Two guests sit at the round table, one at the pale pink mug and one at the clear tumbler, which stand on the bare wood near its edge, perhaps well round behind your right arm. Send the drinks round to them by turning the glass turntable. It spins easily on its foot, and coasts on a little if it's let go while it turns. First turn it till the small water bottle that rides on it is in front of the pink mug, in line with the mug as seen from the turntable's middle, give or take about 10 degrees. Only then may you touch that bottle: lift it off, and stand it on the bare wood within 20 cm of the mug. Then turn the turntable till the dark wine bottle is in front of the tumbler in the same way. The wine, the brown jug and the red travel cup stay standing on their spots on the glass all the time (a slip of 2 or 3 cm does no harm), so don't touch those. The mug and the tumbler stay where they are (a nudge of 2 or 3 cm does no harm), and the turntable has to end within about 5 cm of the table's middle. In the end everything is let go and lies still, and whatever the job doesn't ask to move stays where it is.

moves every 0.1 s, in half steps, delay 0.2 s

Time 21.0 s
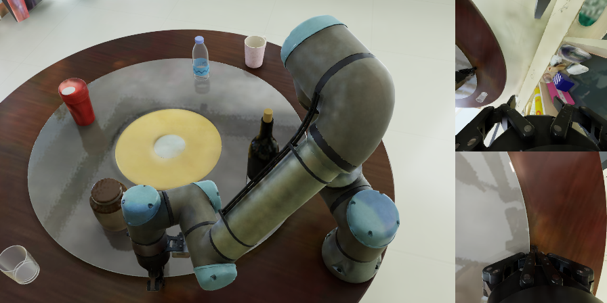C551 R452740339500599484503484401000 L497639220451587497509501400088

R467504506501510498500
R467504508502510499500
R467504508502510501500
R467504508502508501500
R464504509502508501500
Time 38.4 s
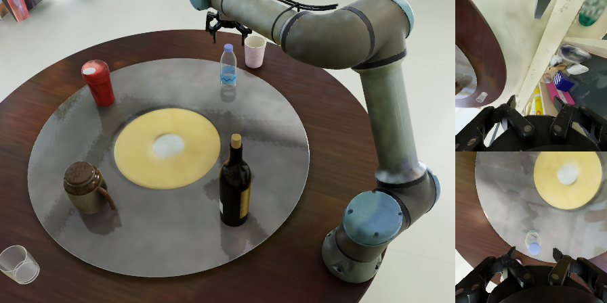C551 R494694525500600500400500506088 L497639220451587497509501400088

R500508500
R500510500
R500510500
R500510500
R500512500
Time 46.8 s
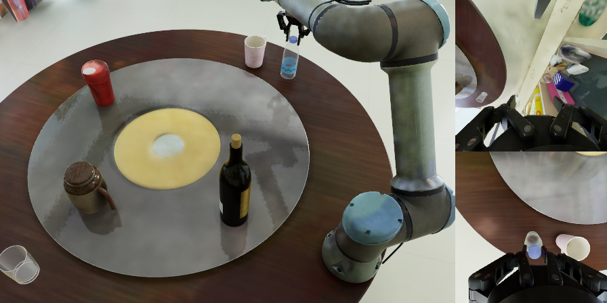C551 R551705548500600500408500538050 L497639220451587497509501400088

R500500500500500500525
R500500500500500500514
hold
hold
hold
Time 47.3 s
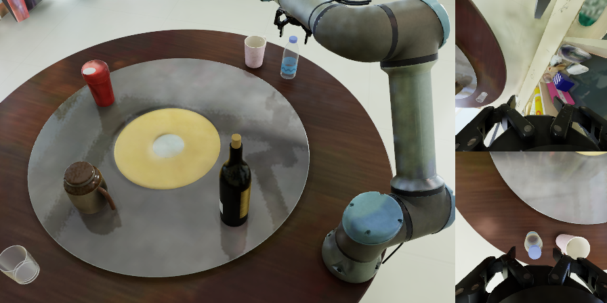C551 R551705548500600500408500538087 L497639220451587497509501400088

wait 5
R500488500
R500476500
R500478500
R500474500
R500470500
R500460500
R500460500
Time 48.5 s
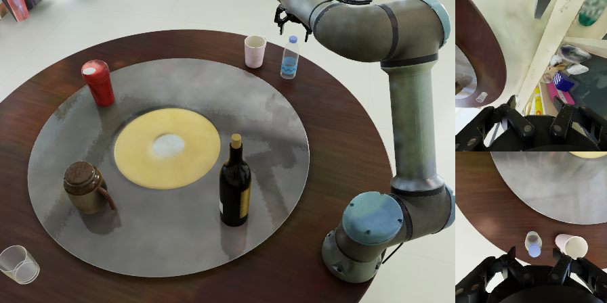C551 R551700548500600499408501538087 L497639220451587497509501400088

R500460500
R500464500
R500478500
R500488500
R500494500
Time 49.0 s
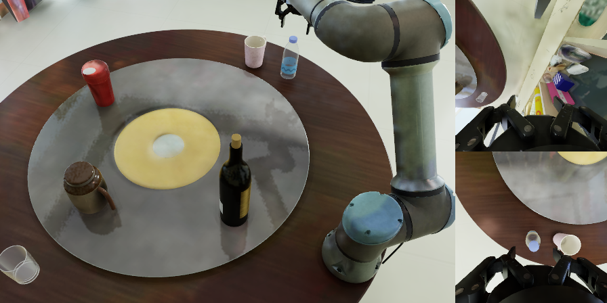C551 R551694548500600499408500538087 L497639220451587497509501400088

R500494500
R500494500
R500494500
R500496500
hold
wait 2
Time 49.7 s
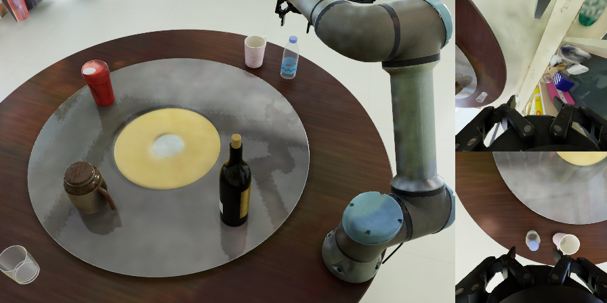C551 R551694548500600500408500538087 L497639220451587497509501400088

R498500501
R488504507502492501500
R473508518504482499500
R455516527507470498500
R441524534507462496500
R430528537507454496500
R416530542510446494500
R405532545510440492500
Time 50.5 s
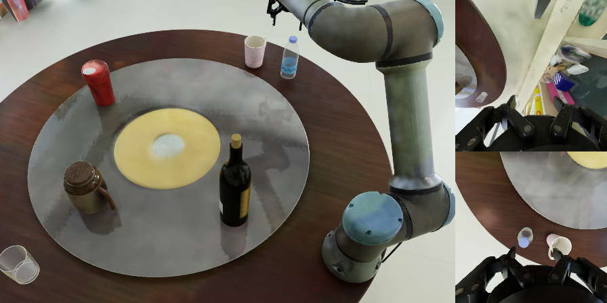C551 R541696554501600505401500516087 L497639220451587497509501400088

R394534546513436491500
R385538544513432489500
R380540540513430489500
R372540536514428487500
R371540534514428485500
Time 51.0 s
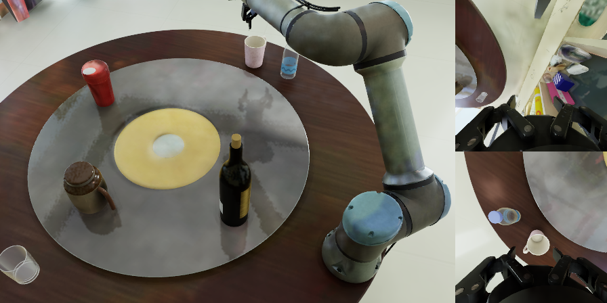C551 R517702564502599516406508466087 L497639220451587497509501400088

R369540527514428485500
R370540523515430483500
R372540515515432483500
R377538511515436483500
R384536506513440483500
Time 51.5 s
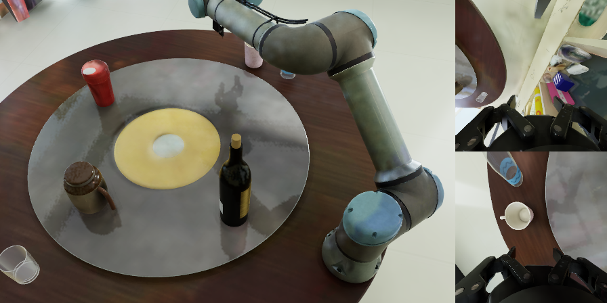C551 R485710570501595531444526421087 L497639220451587497509501400088

R394534503512446485500
R405532499510452484500
R418528497509460488500
R433524496507468488500
R450522495506476491500
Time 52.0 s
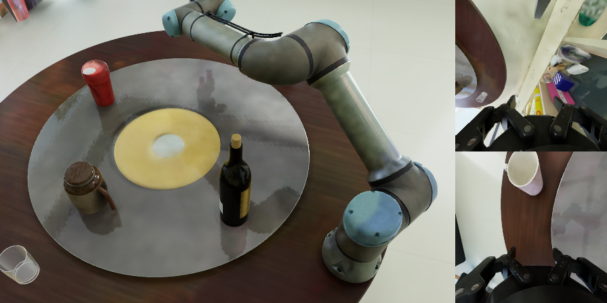C551 R465715571498592538479537410087 L497639220451587497509501400088

R470516496503486495500
R486512496501494498500
R496512499
R499510498
R498508499
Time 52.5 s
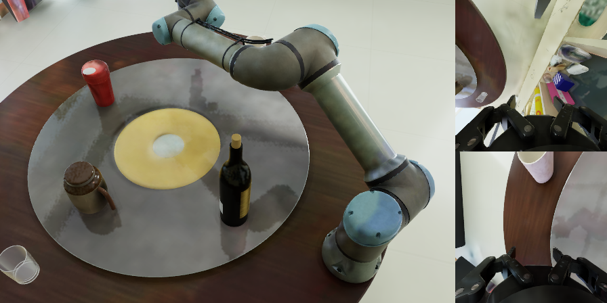C551 R458717570497591541490540409087 L497639220451587497509501400088

R499510498
R498506499
R499510498
R499508498
R499510498
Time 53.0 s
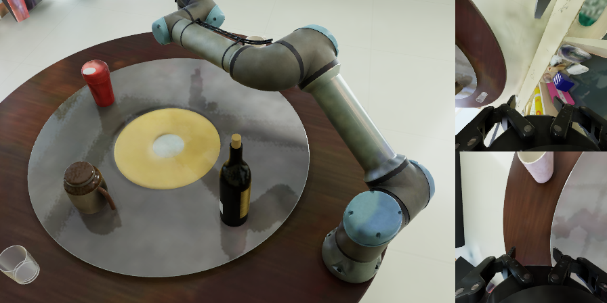C551 R458717570497591541490540409087 L497639220451587497509501400088

R499508498
R499508498
R499508498
R501508498
R500506500
R500506500
hold
R500504500
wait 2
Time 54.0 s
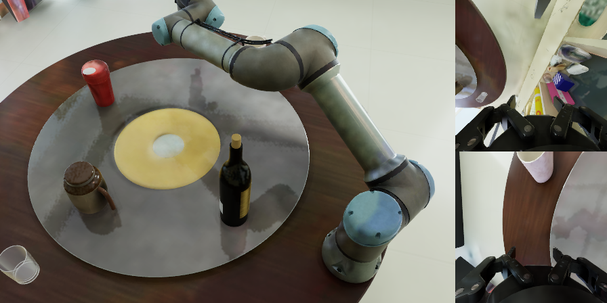C551 R458717570497591540490540409087 L497639220451587497509501400088

R500504500
R500504500
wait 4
R500512500498500499460
R500524500497500497460
R500534500497500497460
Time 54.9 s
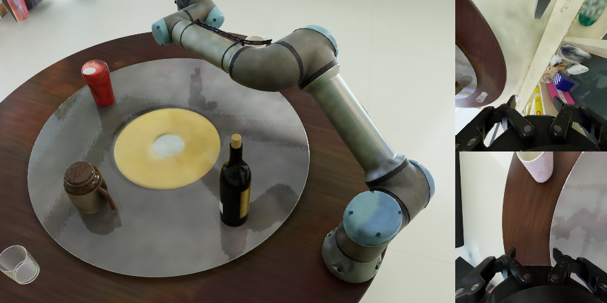C551 R458719570497592540490539409079 L497639220451587497509501400088

R502534501497500497460
R502534501497500497460
R502534501495500497460
R502532501494500498468
R500520500496500499483
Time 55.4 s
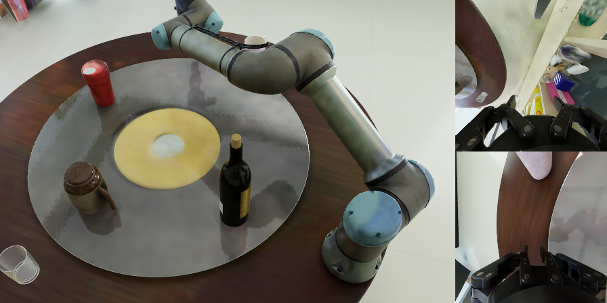C551 R458726570499593537491537408017 L497639220451587497509501400088

R500520500498500499494
R500522500499500498500
R501528498
R501526498497500497500
R501522498
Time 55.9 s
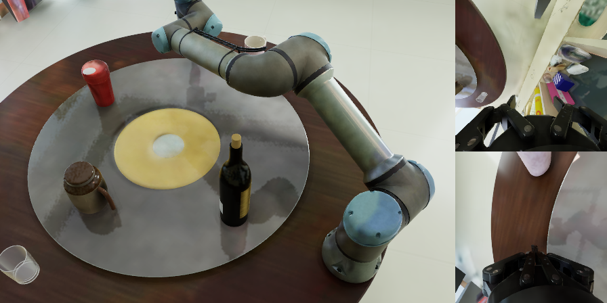C551 R458731570500594535492535407000 L497639220451587497509501400088

R500520500496500499500
R500520500
R500518500496500499500
R502516501
R502512501
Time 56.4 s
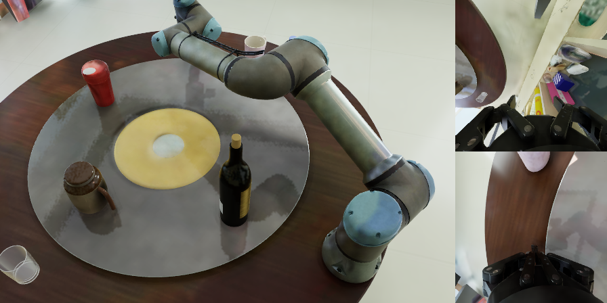C551 R458736570501595532492532406000 L497639220451587497509501400088

R502510499499500498500
R501510496
R501510496
R499510498
R501508498
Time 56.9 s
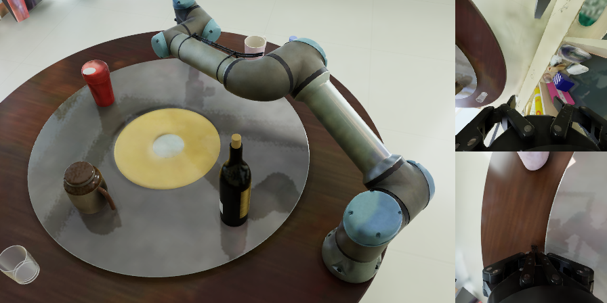C551 R458738569502595531493531405000 L497639220451587497509501400088

R501506498
R501508496498500499500
hold
R499500498
R499502496
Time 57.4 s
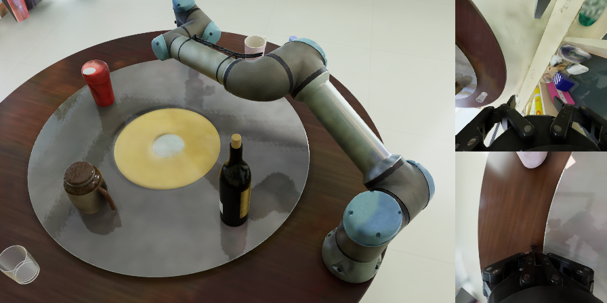C551 R458740569502595531493531405000 L497639220451587497509501400088

R499502496
R500500494
R499494498
R499494496
R497492497
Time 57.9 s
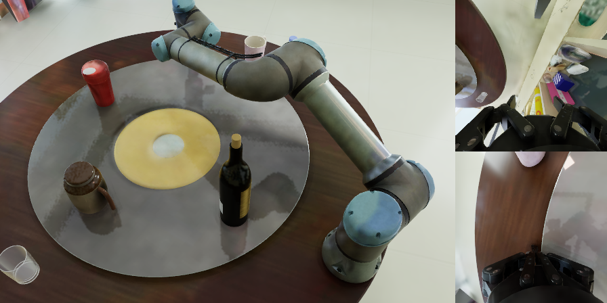C551 R458742567503595530493530405000 L497639220451587497509501400088

R499492496
R499490498
R497492495
R497492495
R497492495
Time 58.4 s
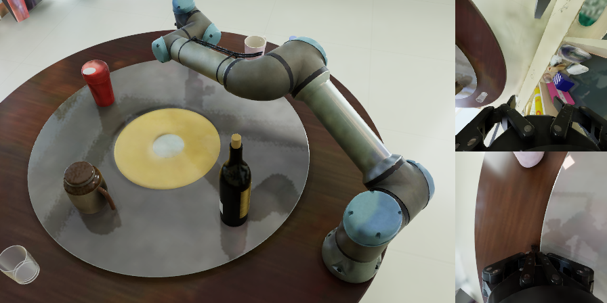C551 R458741567503595531493531405000 L497639220451587497509501400088

R495494495
R495496495
R495496495
R495496495
R495496495
R495496495
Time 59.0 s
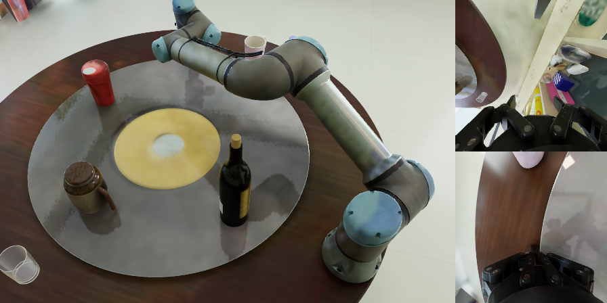C551 R459741567503595531493531405000 L497639220451587497509501400088

R495496495
R495496495
R495496495
R495496495
R495496495
R495496495
R495496495
R497496495
R497496495
R502496494500502500500
R503496495
R508496494
R508496494498502499500
R512496493498504499500
R514496493498506499500
R523496492499506502500
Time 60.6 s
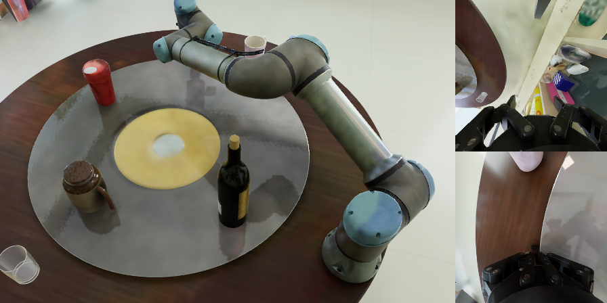C551 R461741567504595531491531405000 L497639220451587497509501400088

R527498491499508502500
R532498490500508500500
R527498491498508499500
R530498489498508499500
R530498489500508500500
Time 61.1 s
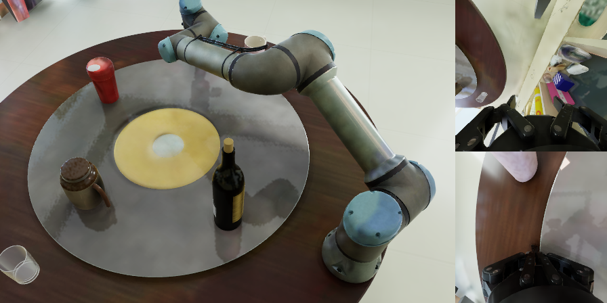C551 R468741566505595531484531406000 L497639220451587497509501400088

R532498490500508500500
R530498489500508500500
R530498487498508501500
R530498487498508501500
R530498487498508499500
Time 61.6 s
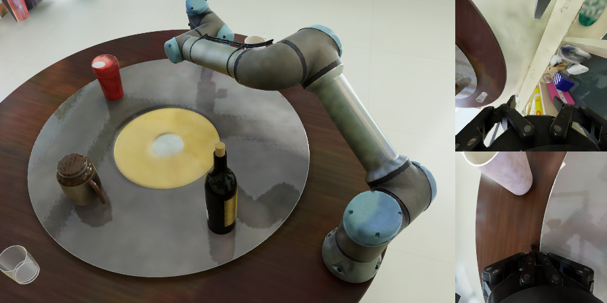C551 R475741564507595531479531407000 L497639220451587497509501400088

R528498489500508500500
R530498487500508500500
R528498487500508500500
R531498485500508500500
R529498485500508500500
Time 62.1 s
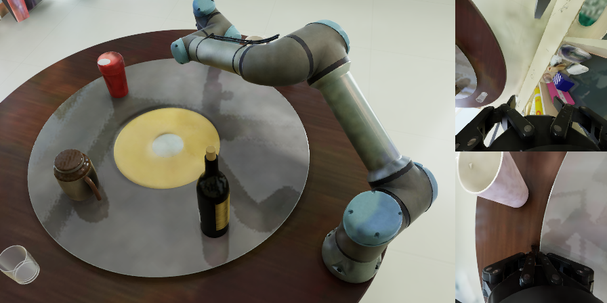C551 R482741562509595530473531409000 L497639220451587497509501400088

R531498485499508502500
R529498485498508501500
R529498485498508499500
R527498484498508499500
R529498483500510500500
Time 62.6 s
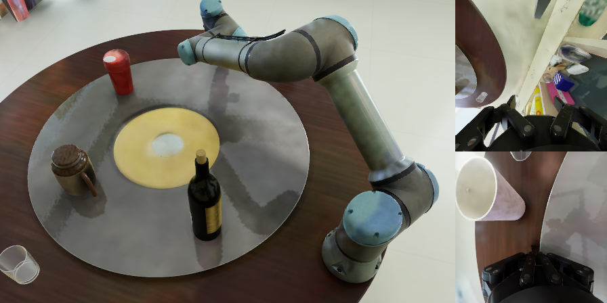C551 R489741560511595529467531411000 L497639220451587497509501400088

R529498483499510502500
R529498483500508500500
R525498484500506500500
R527498482500508500500
R528498481499508502500
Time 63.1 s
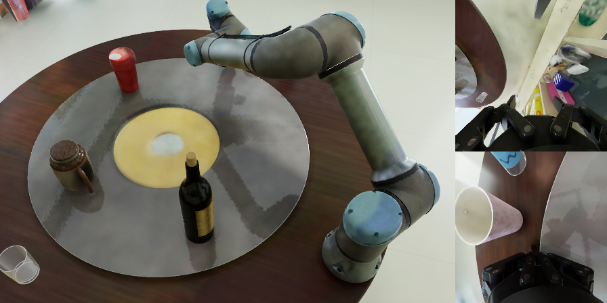C551 R496741557513595528461531413000 L497639220451587497509501400088

R528498481498508499500
R526498480498508499500
R526498482500508500500
R528498481499508502500
R526498480499508502500
